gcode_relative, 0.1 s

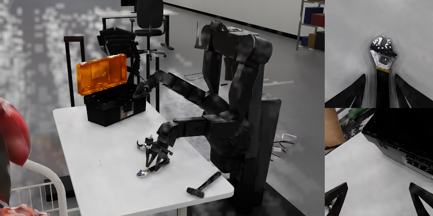R 445 -232 162, 79 -2 -61, -32 -87 -38, 99. L 528 299 23, 55 30 -78, 47 -88 -1, 47. Camera 980 1692 822, -32 -88 -34, -94 34 0

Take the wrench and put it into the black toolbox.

T2 G91 G1 X-0.1 Y0.1 Z-0.6 A0.0 B0.0 C0.0 S47.4
